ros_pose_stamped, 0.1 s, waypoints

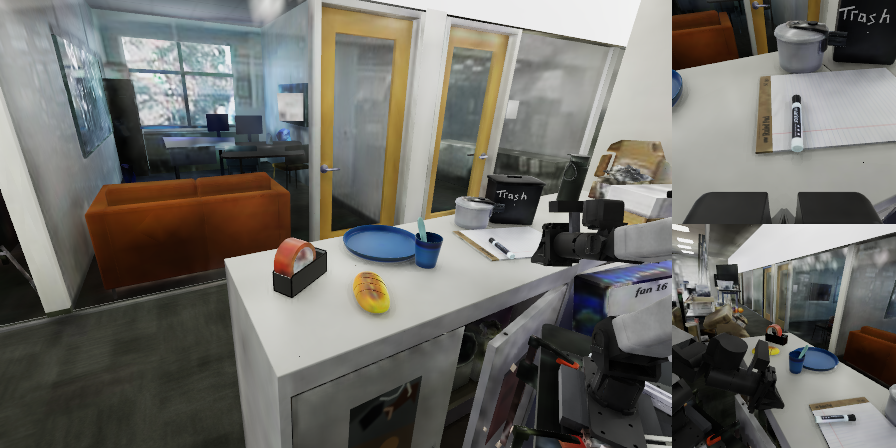R 152 -273 57, 60 -70 -38, -77 -64 -3, 0. Camera 197 624 434, 49 -79 -37, -85 -53 2
pose: {position: {x: 0.1523, y: -0.2730, z: 0.0565}, orientation: {x: 0.749, y: -0.362, z: 0.508, w: 0.223}}
gripper: {position: 0.0000}

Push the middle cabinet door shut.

pose: {position: {x: 0.1078, y: -0.2774, z: 0.0265}, orientation: {x: 0.774, y: -0.349, z: 0.484, w: 0.211}}
